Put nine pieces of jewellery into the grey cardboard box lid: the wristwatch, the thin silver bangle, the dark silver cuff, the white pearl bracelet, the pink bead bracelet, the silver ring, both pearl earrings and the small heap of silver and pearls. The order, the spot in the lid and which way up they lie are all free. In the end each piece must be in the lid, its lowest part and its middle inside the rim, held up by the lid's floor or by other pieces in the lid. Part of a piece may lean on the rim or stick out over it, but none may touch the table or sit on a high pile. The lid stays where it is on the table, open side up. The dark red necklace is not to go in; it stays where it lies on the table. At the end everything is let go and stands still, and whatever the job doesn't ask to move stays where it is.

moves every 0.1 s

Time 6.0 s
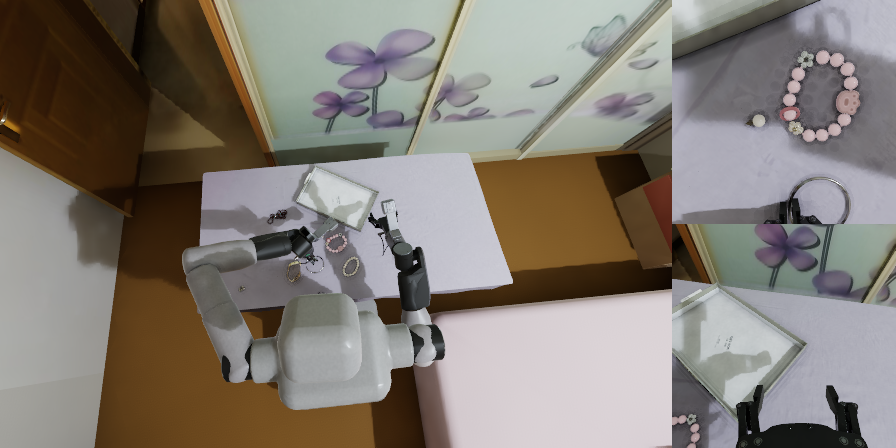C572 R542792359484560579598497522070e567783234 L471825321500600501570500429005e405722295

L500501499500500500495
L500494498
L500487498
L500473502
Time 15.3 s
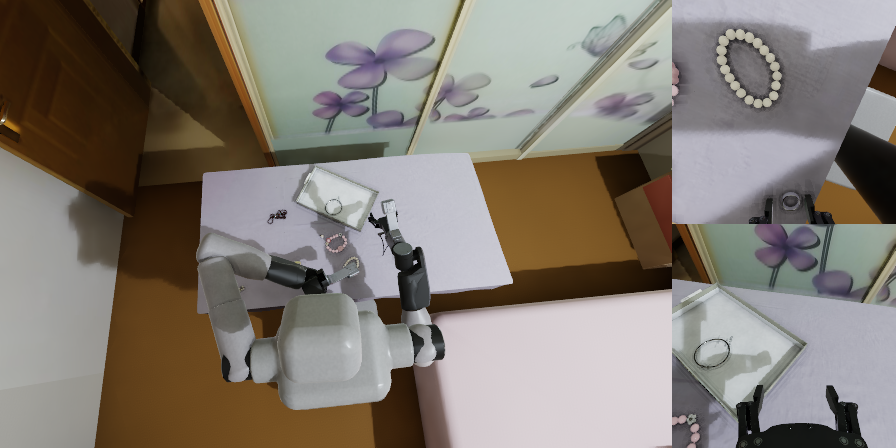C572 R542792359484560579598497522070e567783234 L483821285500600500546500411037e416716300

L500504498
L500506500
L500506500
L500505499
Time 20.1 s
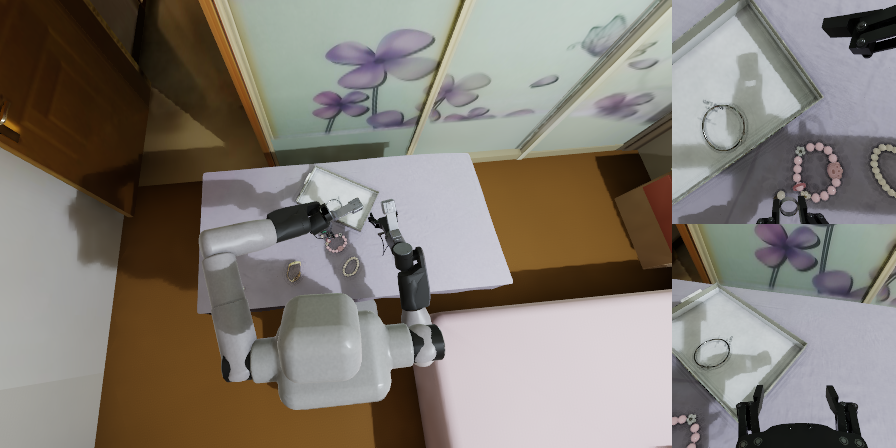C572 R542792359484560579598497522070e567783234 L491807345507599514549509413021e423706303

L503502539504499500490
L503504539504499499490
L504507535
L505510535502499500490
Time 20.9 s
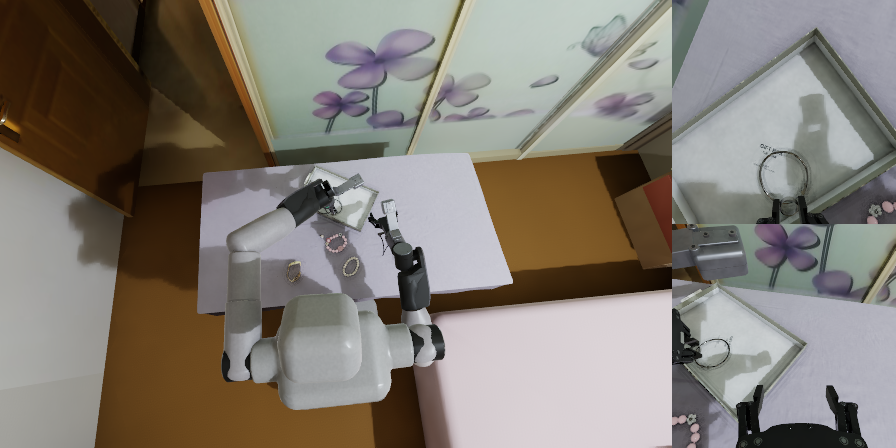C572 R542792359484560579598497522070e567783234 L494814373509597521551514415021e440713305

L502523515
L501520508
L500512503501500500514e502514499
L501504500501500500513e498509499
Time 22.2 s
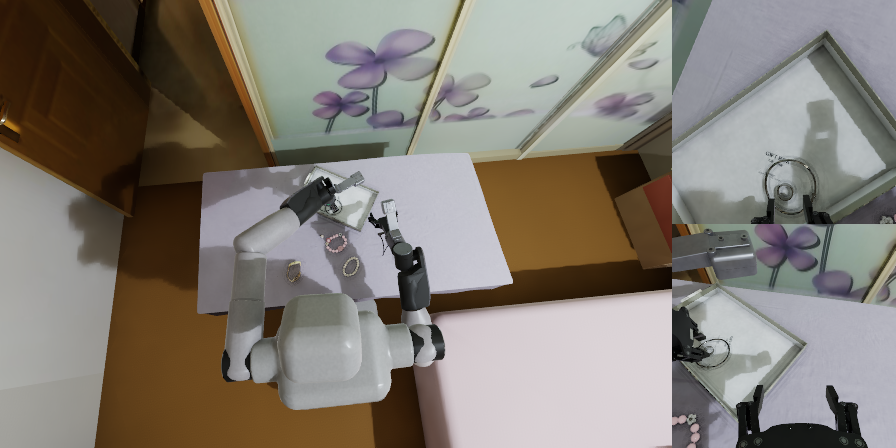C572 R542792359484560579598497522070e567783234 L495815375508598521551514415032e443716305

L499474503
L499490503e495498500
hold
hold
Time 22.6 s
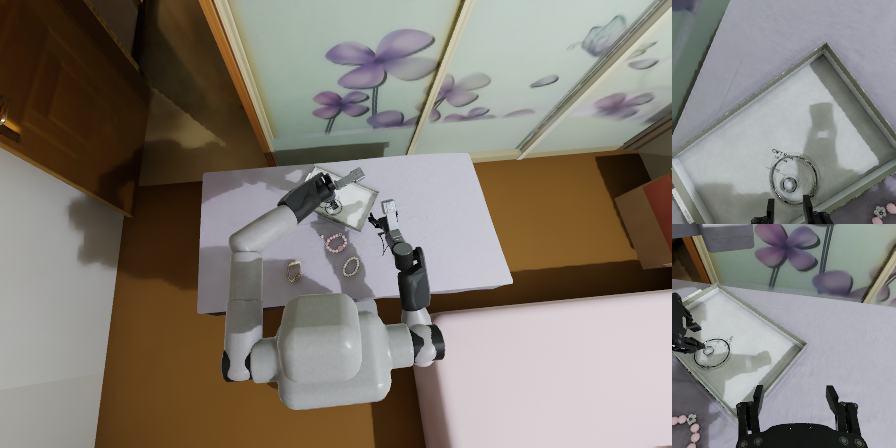C572 R542792359484560579598497522070e567783234 L495809376508597522551514415032e440713305

hold
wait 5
L489500490499497500508
L478501479498494500508
L473500475498493500505
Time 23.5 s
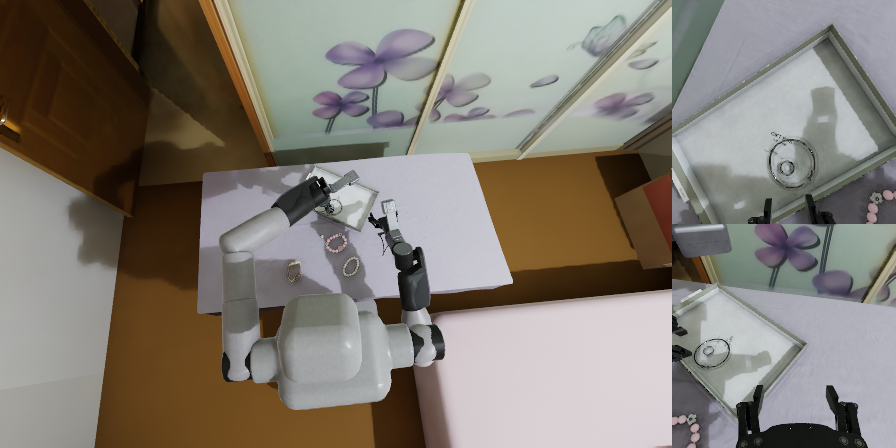C572 R542792359484560579598497522070e567783234 L490809372507598521555513418039e434713305

L486499484499496499500
L486500483499496499500
L480501478498494500500e475492495
L473502474497493500500e472489493
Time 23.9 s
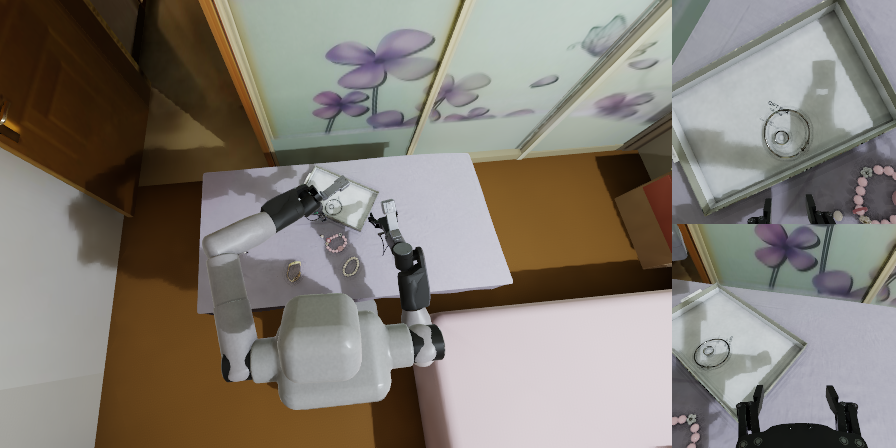C572 R542792359484560579598497522070e567783234 L481810362505598518563511423039e422712303

L482499487499496500500
L482500486499496500500
L479500479499494500500
L474500475498493500500e475487490
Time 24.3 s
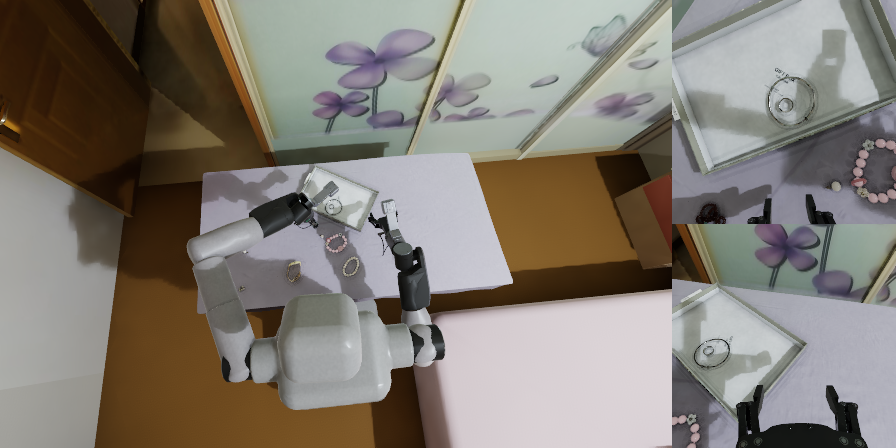C572 R542792359484560579598497522070e567783234 L473810356504599517569510428039e414710300

L485499485499496499500e488485494
L482499487500496500500
L477500480499493500500
L472502475498492500500
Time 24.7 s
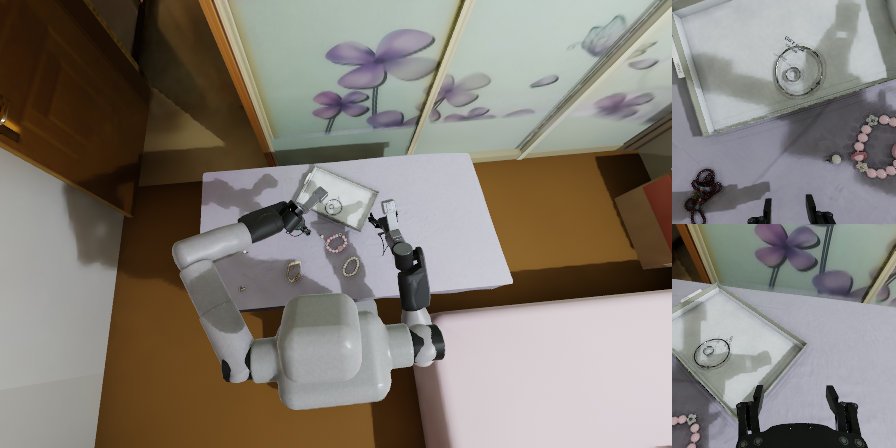C572 R542792359484560579598497522070e567783234 L464810347503599515576507435039e406706296

L483501485499496500500
L483501485499496500500
L478500480498494500500
L472501475498492500500e478493484
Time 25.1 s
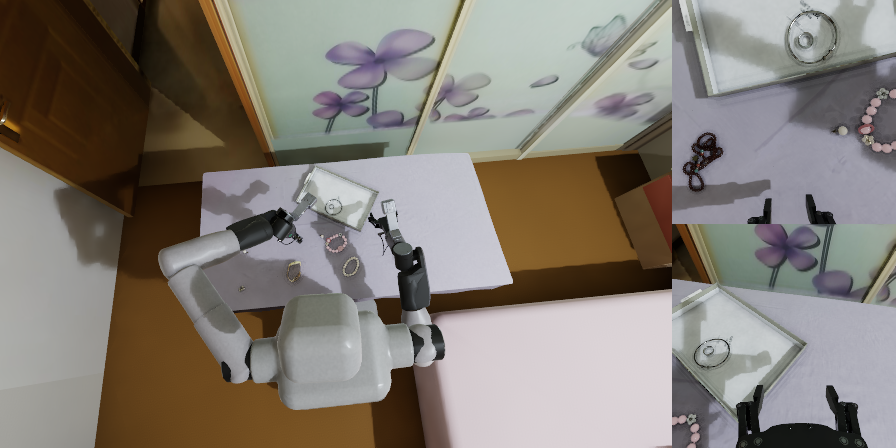C572 R542792359484560579598497522070e567783234 L457811340502599512580506440039e399705292

L483500486499495500500
L483501485499496500500
L478501479498494500500
L472502474498492500500
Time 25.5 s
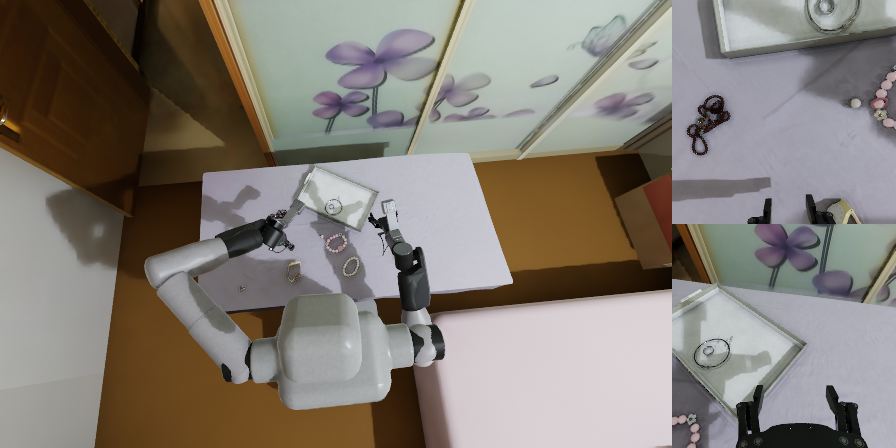C572 R542792359484560579598497522070e567783234 L447812331501599510585504448039e392703285

L483500485499495500500
L484501484499495500500
L478501480499494500500e479508477
L473503475498492500500e475510471
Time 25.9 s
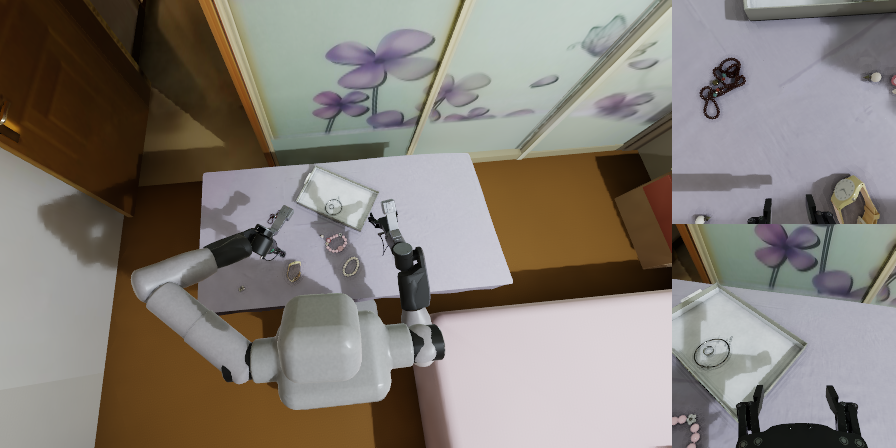C572 R542792359484560579598497522070e567783234 L438812324500600509589504455039e385704277

L484502483498495499500
L485502483498495499500
L478502479498493500500
L473503475498492500500
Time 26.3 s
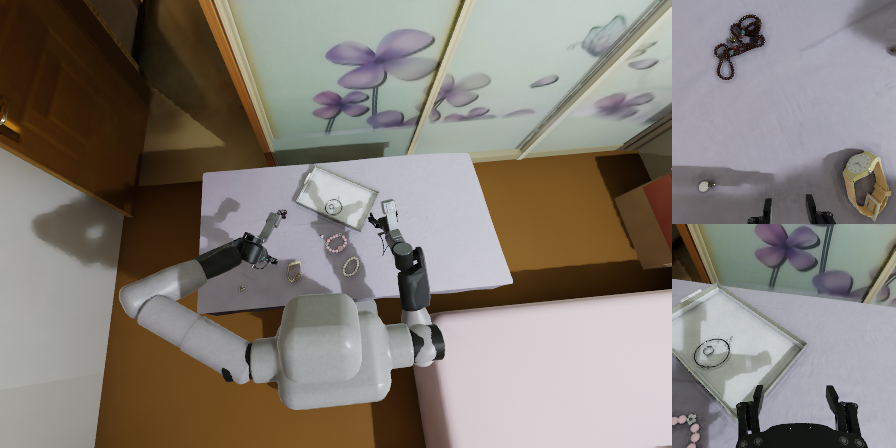C572 R542792359484560579598497522070e567783234 L430813315500600505593502463039e378706268

L484501485499495499500e487508477
L484502484499495500500e488510476
L479503479498494500500
L474504474497492499500
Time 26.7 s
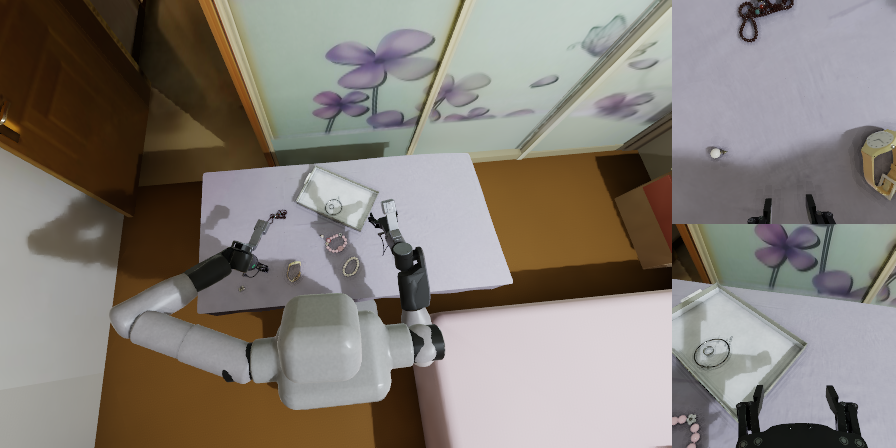C572 R542792359484560579598497522070e567783234 L422814308500600503596501471039e373709257

L484502484499495499500
L484503484499495500500
L480504480498494500500
L477504478498493500500
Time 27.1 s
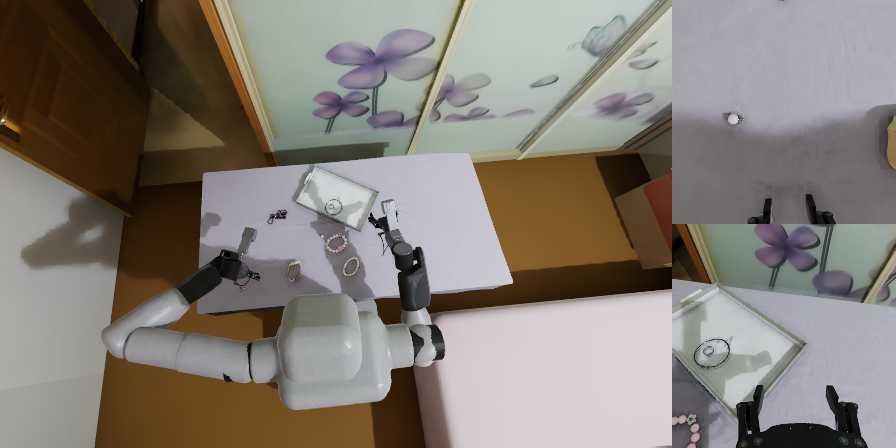C572 R542792359484560579598497522070e567783234 L414816300500600501598500479039e370711246

L484502484499495500500
L488504487
L489505490
L491505489
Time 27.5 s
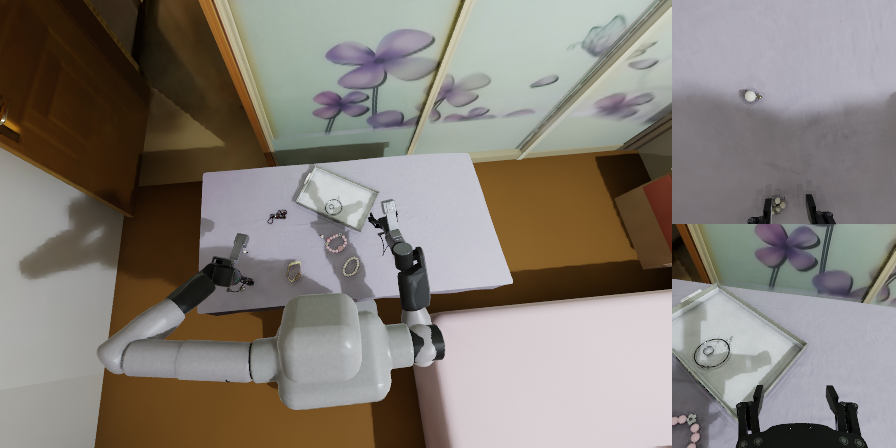C572 R542792359484560579598497522070e567783234 L408817295500600501598501482039e369712238

L493504491
L495504492
L495504494
L496503494
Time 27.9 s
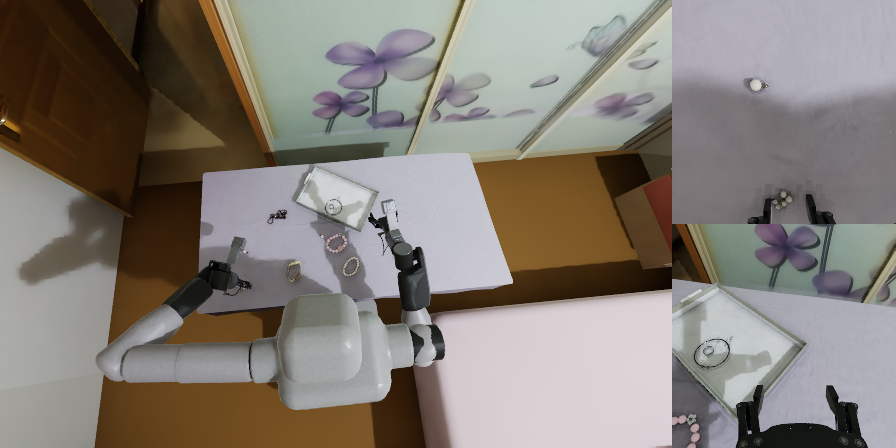C572 R542792359484560579598497522070e567783234 L406818293500600501598500482039e369713235

L495503494
L495503494
L497502495
L500501497
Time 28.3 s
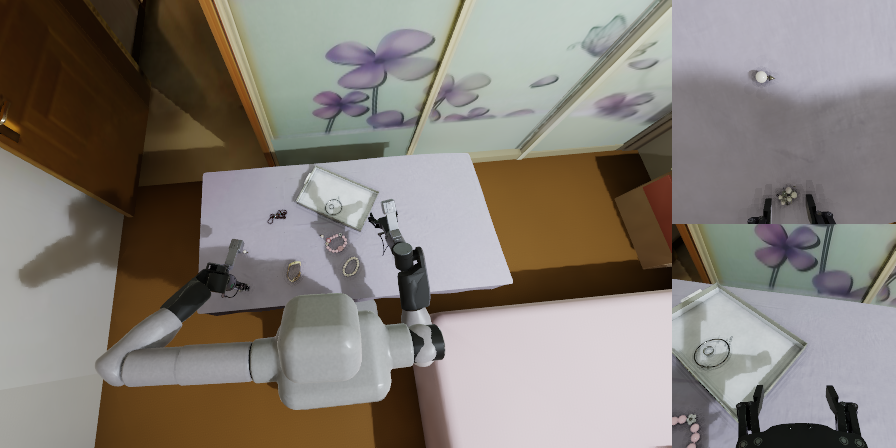C572 R542792359484560579598497522070e567783234 L404819291500600500598500482039e369713232

hold
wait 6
L499503501
L498506501
L497507500
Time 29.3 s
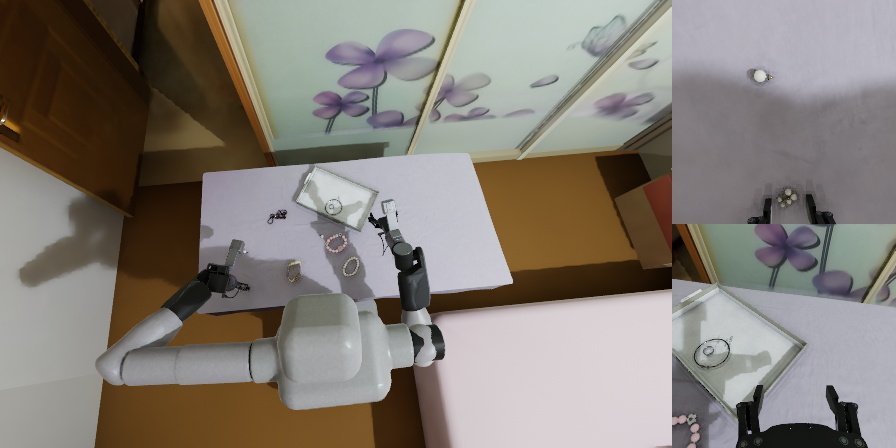C572 R542792359484560579598497522070e567783234 L404821291500600500598500482039e369713233

L498506500
L499506500
L499505501
L499504500
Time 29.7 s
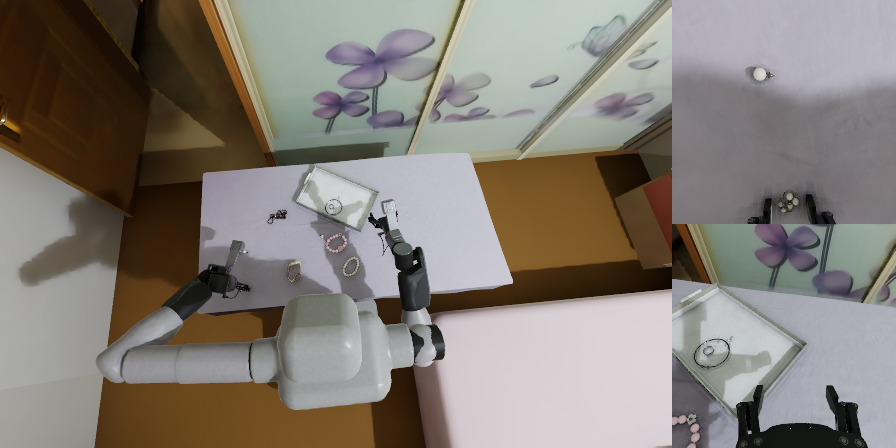C572 R542792359484560579598497522070e567783234 L404823291500600500598500482039e369713234

L499503500
L499503500
L499502501
L500500500
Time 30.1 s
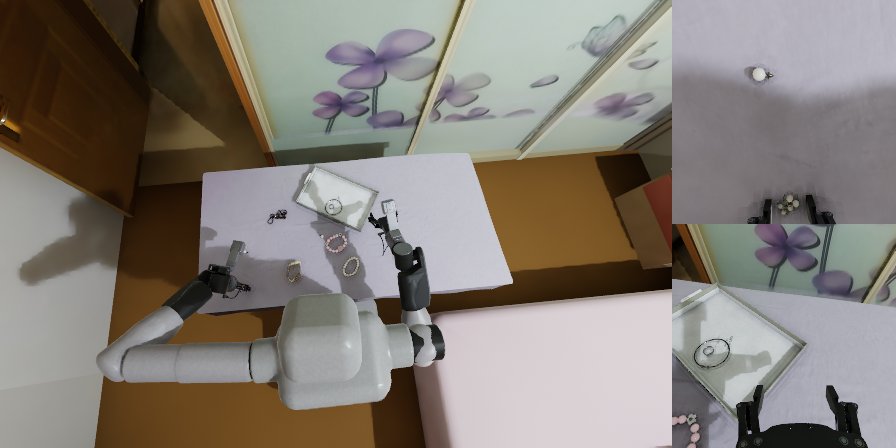C572 R542792359484560579598497522070e567783234 L404823291500600500598500482039e369713235

hold
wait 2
L500501500500500500486
L500502500500500500486
L500502500500500500465
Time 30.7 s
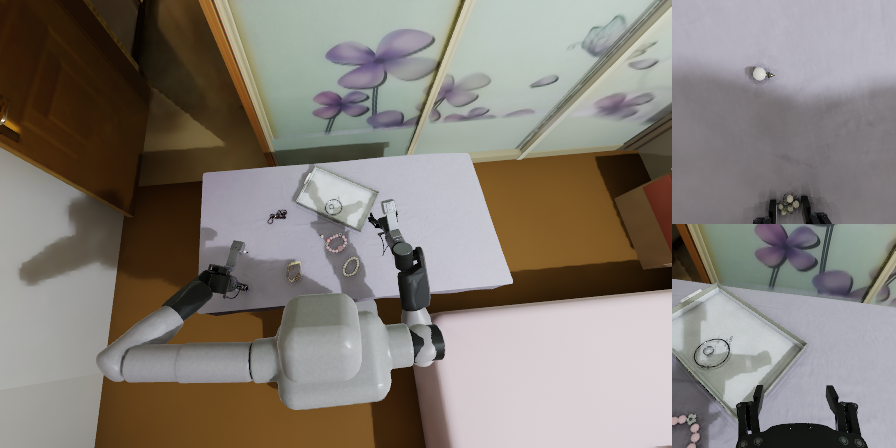C572 R542792359484560579598497522070e567783234 L404824291500600500598500482028e369713235

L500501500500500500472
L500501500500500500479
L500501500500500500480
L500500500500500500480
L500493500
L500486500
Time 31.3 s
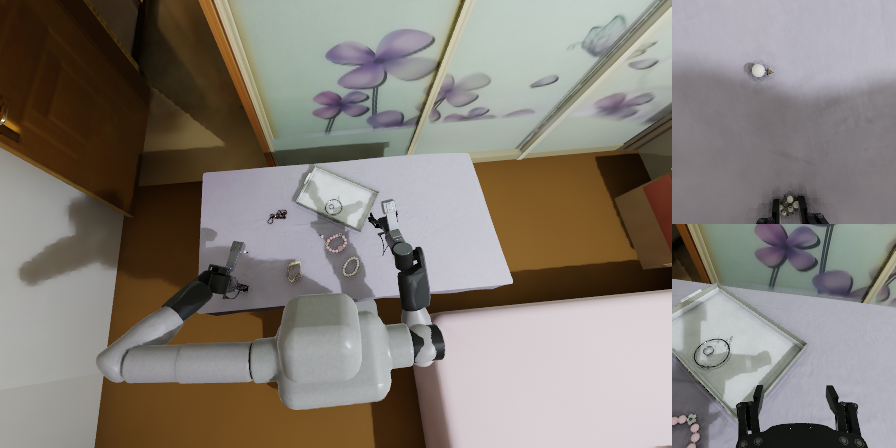C572 R542792359484560579598497522070e567783234 L404823290500600500598500482021e369713234

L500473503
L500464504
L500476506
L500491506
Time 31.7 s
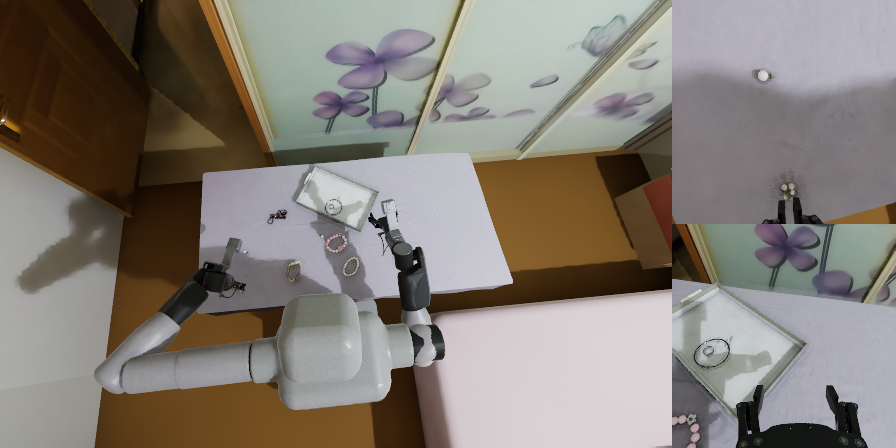C572 R542792359484560579598497522070e567783234 L404813291500600500598500482004e369714228

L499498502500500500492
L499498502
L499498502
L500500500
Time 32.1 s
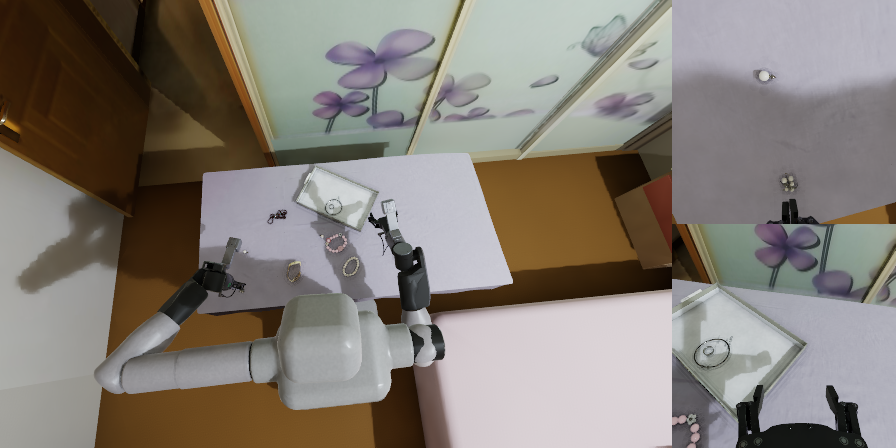C572 R542792359484560579598497522070e567783234 L404813291500600500598500482000e369714228

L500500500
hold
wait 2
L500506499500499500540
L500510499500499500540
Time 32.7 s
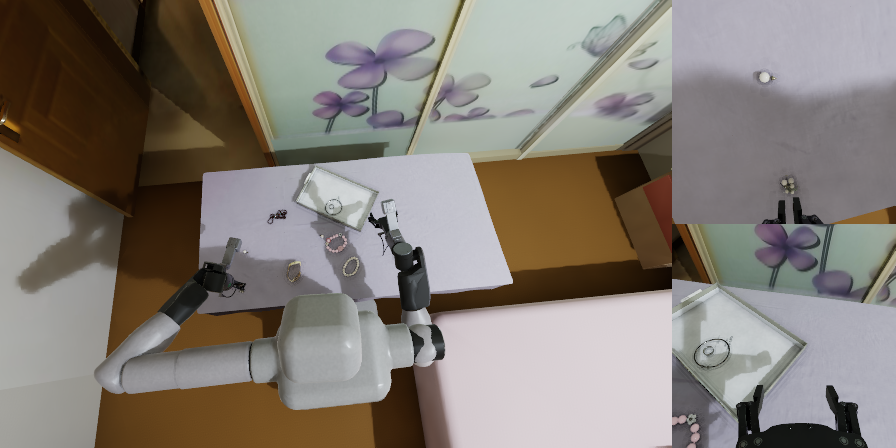C572 R542792359484560579598497522070e567783234 L404814291500600501598500483018e369714228

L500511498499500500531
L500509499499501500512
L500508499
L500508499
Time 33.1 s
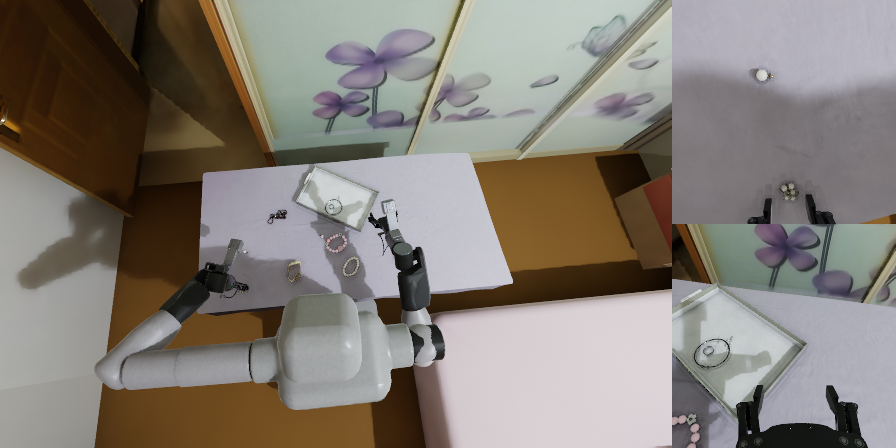C572 R542792359484560579598497522070e567783234 L404818291500600500598500482039e369713231

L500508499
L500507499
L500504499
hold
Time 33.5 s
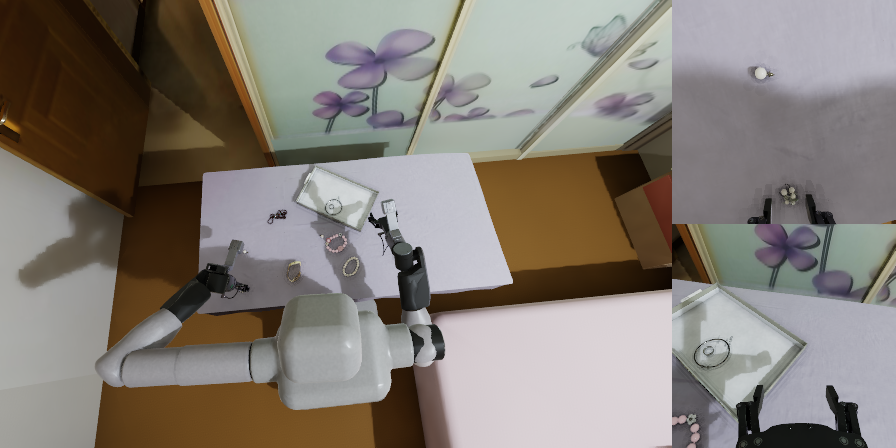C572 R542792359484560579598497522070e567783234 L404820291500600500598500482039e369713232

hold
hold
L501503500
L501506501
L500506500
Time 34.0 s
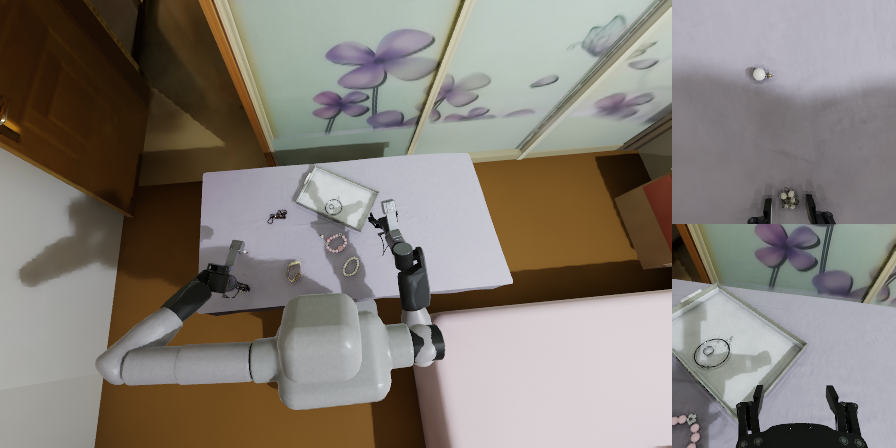C572 R542792359484560579598497522070e567783234 L404821291500600500598500482039e369713233

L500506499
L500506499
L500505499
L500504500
